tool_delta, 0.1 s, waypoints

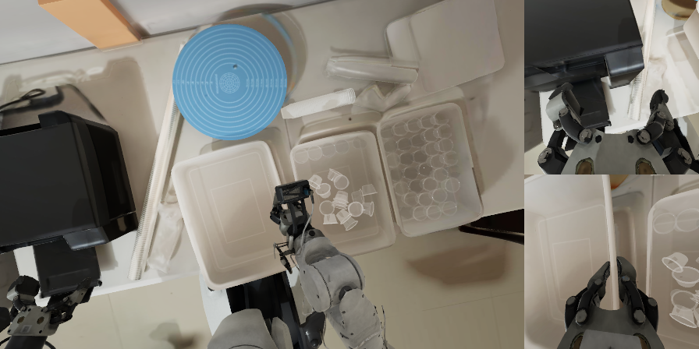R 45 601 -77, -36 74 57, 93 29 21, 7. L -458 514 -249, 2 60 80, 100 0 -3, 120. Camera 710, 0 100 -4, 100 0 0

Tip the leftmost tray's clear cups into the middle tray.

R473510529493499493493
